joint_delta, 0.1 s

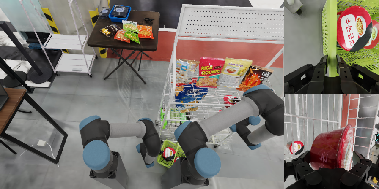R joints -244 -17 94 -193 -42 214, 576 -696 695, 79 6 -60, 60 5 80, 84. L joints -244 40 53 -198 -106 -43, 256 -134 188, -15 -35 -93, -36 -85 38, 17. Camera -165 48 1849, 56 2 -83, 6 -100 2

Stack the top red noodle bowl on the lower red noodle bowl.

R497495502508500496501 L500500500500500500483
